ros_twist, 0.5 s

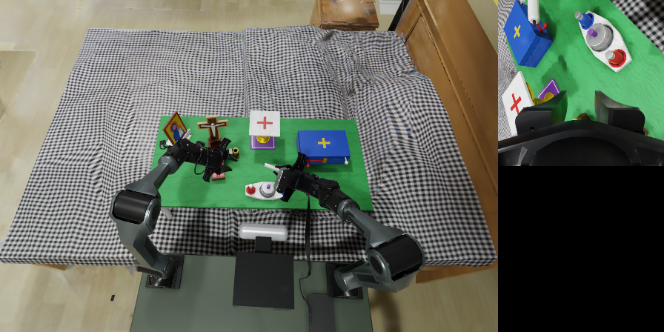R 329 -67 462, 60 58 -56, -79 31 -53, 12. L 357 95 436, 24 -63 -74, -66 45 -60, 33. Camera -138 21 1347, 47 1 -88, 5 -100 2

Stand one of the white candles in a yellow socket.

right_twist: {linear: {x: -0.004, y: -0.011, z: -0.008}, angular: {x: -0.02, y: -0.04, z: 0.08}}
right_gripper: {position: 0.005}
left_twist: {linear: {x: -0.009, y: -0.093, z: 0.005}, angular: {x: -0.23, y: 0.24, z: 0.03}}
left_gripper: {position: 0.033}
